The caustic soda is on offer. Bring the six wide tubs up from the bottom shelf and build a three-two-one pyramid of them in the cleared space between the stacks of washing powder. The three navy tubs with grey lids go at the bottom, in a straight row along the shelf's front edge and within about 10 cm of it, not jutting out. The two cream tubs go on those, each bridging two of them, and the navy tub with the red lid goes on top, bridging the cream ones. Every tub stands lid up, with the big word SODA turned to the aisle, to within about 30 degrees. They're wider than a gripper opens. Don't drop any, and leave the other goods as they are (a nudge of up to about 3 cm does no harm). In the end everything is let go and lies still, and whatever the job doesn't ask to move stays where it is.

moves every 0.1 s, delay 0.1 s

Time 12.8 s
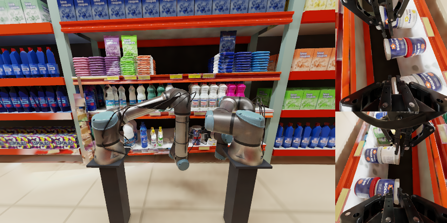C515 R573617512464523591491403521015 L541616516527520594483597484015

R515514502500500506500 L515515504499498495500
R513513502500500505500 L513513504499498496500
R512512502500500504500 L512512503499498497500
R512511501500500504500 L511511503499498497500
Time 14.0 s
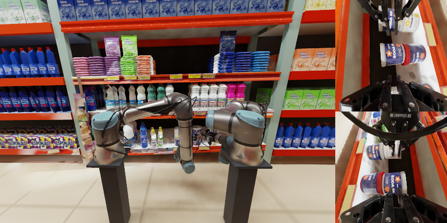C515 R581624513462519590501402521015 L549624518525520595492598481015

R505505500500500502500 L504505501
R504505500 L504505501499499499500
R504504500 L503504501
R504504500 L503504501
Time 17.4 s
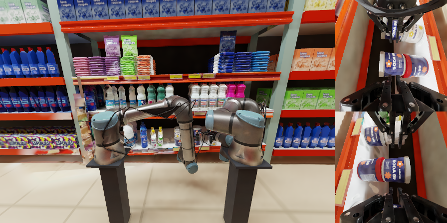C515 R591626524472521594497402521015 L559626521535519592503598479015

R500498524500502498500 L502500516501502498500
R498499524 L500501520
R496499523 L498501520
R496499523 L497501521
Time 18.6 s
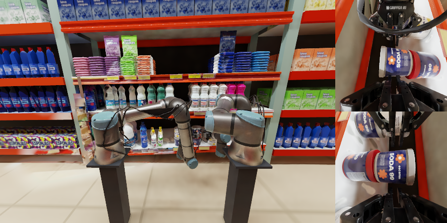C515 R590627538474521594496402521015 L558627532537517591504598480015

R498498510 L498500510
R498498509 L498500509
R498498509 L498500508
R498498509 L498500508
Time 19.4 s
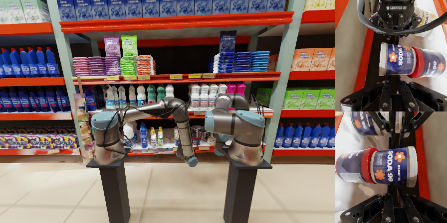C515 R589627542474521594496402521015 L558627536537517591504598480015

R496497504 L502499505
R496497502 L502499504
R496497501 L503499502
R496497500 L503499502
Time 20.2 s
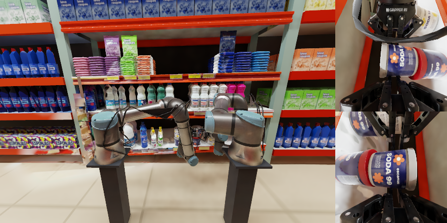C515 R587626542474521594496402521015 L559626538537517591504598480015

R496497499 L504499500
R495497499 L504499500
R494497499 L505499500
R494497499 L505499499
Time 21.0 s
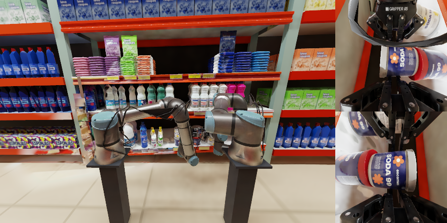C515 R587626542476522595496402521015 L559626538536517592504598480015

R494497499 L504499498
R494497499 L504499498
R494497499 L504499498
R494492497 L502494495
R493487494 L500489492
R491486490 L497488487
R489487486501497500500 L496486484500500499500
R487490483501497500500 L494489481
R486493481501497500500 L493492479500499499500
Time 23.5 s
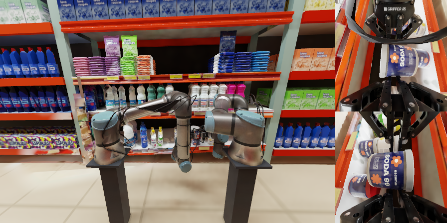C515 R574617520471522593495402521015 L546618514533518593505598479015

R455446458501496500500 L459445455501497500500
R448441462501495500500 L453440458501496500500
R446434472501494500500 L450432468501495500500
R457447481501495500500 L462446478501496499500
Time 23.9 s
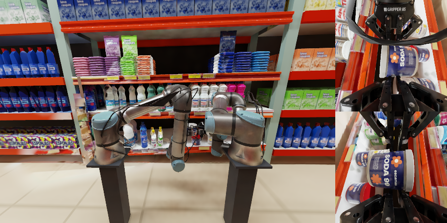C515 R564605510468522592494402521015 L537606504530518594505598480015

R458442489501494501500 L463442486500496499500
R463438494501495501500 L468438493500496499500
R466431498500495501500 L471431496500496500500
R471425500500496500500 L475425499500497500500
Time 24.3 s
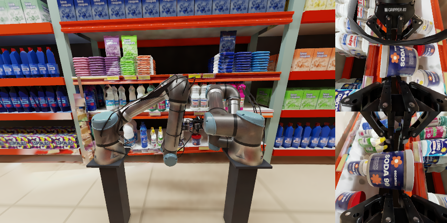C515 R554591507464521591494402520015 L527592499527517595506598480015

R475422500500497500500 L480422500
R481420500 L484421501
R484420499 L488420501
R488420497 L491420501
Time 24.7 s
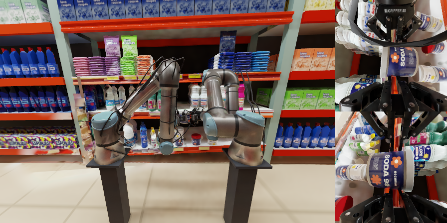C515 R549573508462521590493402520015 L522574499525517595506598481015

R491420496 L494421500
R493420496 L496421500
R495421495 L497421500
R496421495500501501500 L498421500500502500500
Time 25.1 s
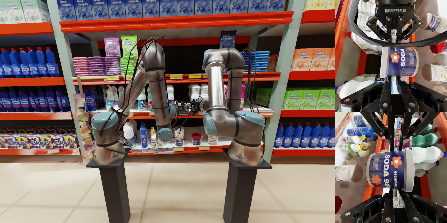C515 R547555508462521590493402520015 L520555500524517595506598481015

R497421495 L499421500
R498421494500502501500 L500421501500503500500
R499421494 L501421501500503500500
R500420495501502500500 L502421501500504500500
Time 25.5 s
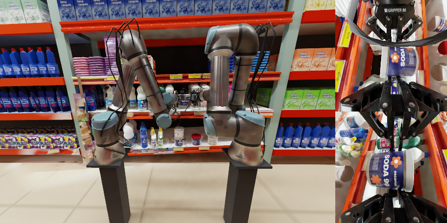C515 R547536508463521591494402520015 L520536500526517595506598481015

R500420495501503500500 L502421501500504500500
R500420494501503500500 L502421501499504500500
R500419494501504500500 L502420501499505499500
R500419494500504500500 L502420502499505499500
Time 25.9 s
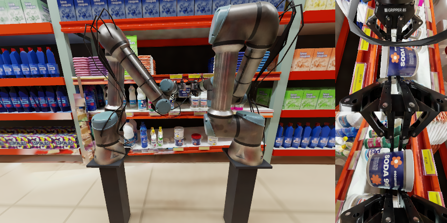C515 R548518507466521592495402520015 L521518500528517594505598480015

R500418494500504500500 L501419502500506499500
R499418493500505500500 L501419502500506500500
R499419493500505500500 L501419502500506500500
R499419493501505500500 L501420502500506500500
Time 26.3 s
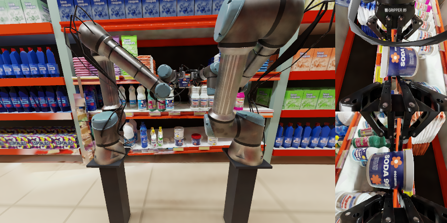C515 R548499507470521593495402521015 L521499501532518593505598480015

R499420493501505500500 L502421502500507500500
R499424493501505500500 L502425501500507500500
R499429493500505500500 L502430501500506500500
R498440493500504500500 L502442501500506500500
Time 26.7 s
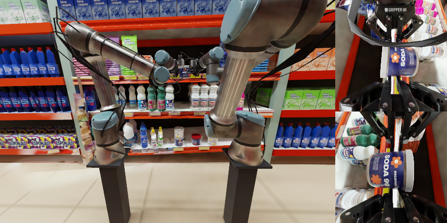C515 R549480506475521594496402521015 L521480501537518591503598480015

R498451494500503500500 L502452500500505500500
R497466495 L502467500500504500500
R497478496 L501479500
R496487497 L501488499
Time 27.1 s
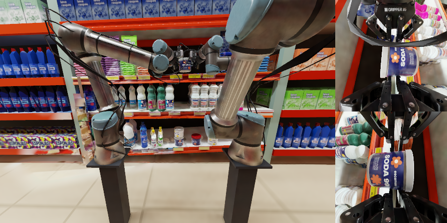C515 R549468505478521595497402521015 L522468502540518590503598480015

R496493497 L501494499
R496495497 L501497499
R497497497 L501498499
R497497497 L502498499
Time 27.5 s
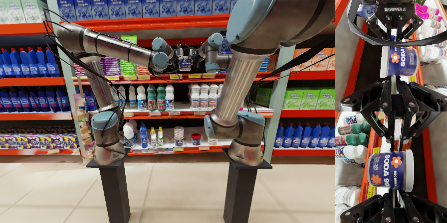C515 R549466505479521595497402521015 L522466502540518590502598480015

R497498497 L502499499
R497498498 L502499499
R497499504 L502500505
R497499510 L502500511
R497500516 L502501516
R497500520 L502501520
R497500522 L502502522
R497501522 L502502523
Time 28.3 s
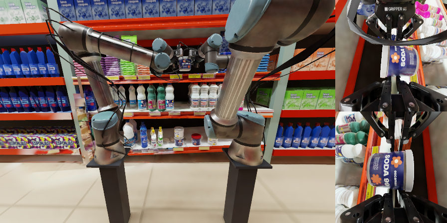C515 R550467508479521595497402521015 L522467505541518590502598480015

R497501523 L502502524
R497500520 L502502521
R497500521 L502501522
R497500521 L502501522
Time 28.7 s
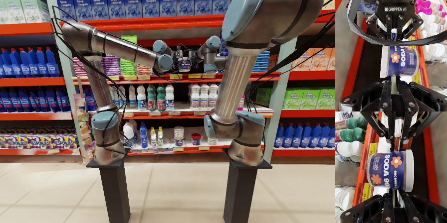C515 R550467514479522595497402521015 L522467511541518590502598480015

R497499522 L502501523
R497499522 L502501523
R497499523 L502500524
R497499523 L502500524
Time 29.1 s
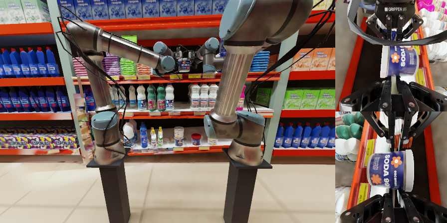C515 R550468519479522595497402521015 L522468517541518590502598480015

R497499523 L502500524
R497499521 L502501522
R497499521 L503500522
R497499521 L503500522
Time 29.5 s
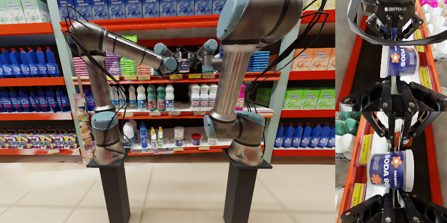C515 R550468525479522595497402521015 L522468522541518590502598479015

R497499522 L503500523
R497499522 L503499523
R497498522 L503499523
R497498521 L503499521
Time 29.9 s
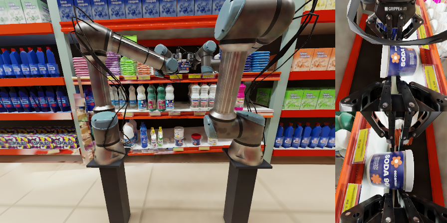C515 R550468531479521595497402521015 L522468528540518590502598479015

R497498519 L503499520
R497498518 L503499518
R497498516 L503499516
R497498512 L503499512
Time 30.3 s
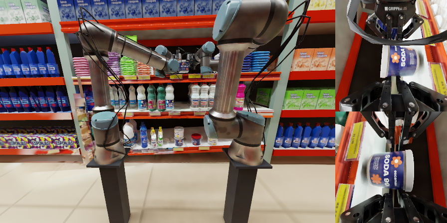C515 R550468536479522595497402521015 L522468533540518590502598479015

R497500511 L503501511
R497501509 L503502509
R496502508 L503503509
R496502508 L503503508
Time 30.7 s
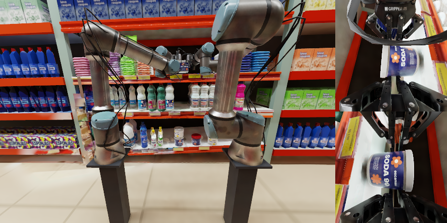C515 R550468539479522595497402521015 L522468536540518590502598479015

R496501506 L503502507
R496502505 L503503505
R496503503 L503504504
R496503502 L503504502
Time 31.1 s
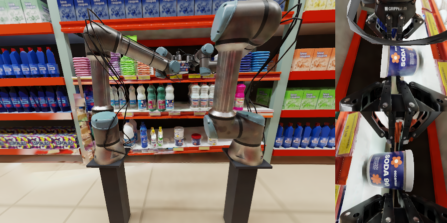C515 R551469541479522595497402521015 L522469538540518590502598479015

R496504501 L503505501
R496504501 L503505501
R496504500 L503505501
R496505500 L503505500
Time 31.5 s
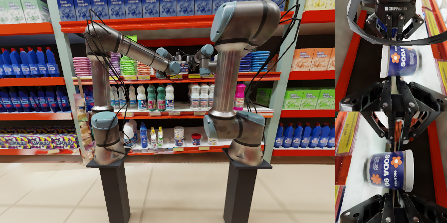C515 R551470542479521595497402521015 L523470539540518590503598480015

R496504499 L503505500
R496504499 L503505499
R496504499 L503505499
R496504498 L502505499
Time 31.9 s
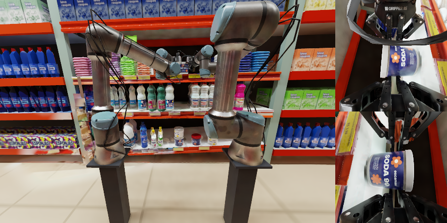C515 R551471542479521595497402521015 L523471540540518590503598480015

R496504498 L502505498
R496504498 L502505498
R496504498 L502505498
R496505499 L503506499
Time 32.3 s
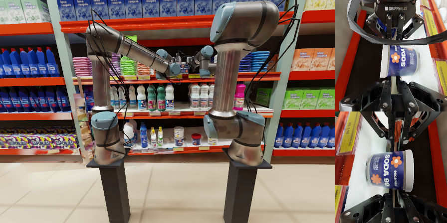C515 R551472542479521595497402521015 L523472540541517590503598480015

R496505499 L503506499
R496505499 L503505499
R496504498 L503504499
R496503498 L503504499
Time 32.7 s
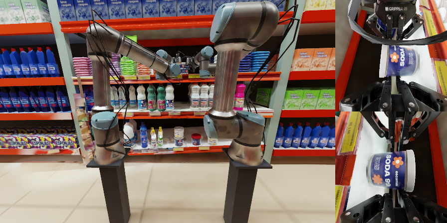C515 R551473542479521595497402521015 L523473540541517590503598480015

R496502498 L503503499
R496502498 L503503499
R496501498 L502503499
R496501498 L502503499
R496501499 L502503499
R498500499 L500502498
R500500499 L498501498
R502500497 L497501496
R504500496 L496500494
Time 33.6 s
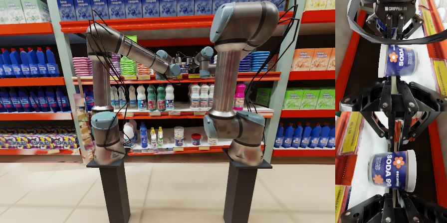C515 R551473542478521595497402521015 L523473539541518590503598480015

R505499491 L496499490
R506499487 L497498487
R505499482 L498498482
R505499479 L500499479
